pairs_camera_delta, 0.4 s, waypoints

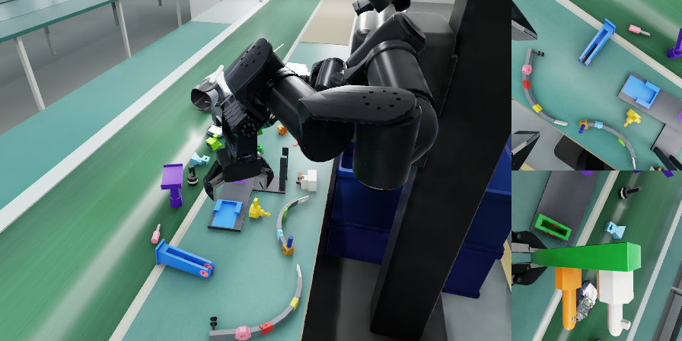R 36 -182 1433, -71 54 46, -12 -73 67, 12. L -38 58 835, -4 76 65, 94 -20 28, 107. Camera 788, 0 -82 -57

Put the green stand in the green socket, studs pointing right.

R: position x=+0 y=+36 z=-38 rotation rx=-10.4 ry=+2.4 rz=+18.7 grip=-12 | L: position x=+0 y=+0 z=+0
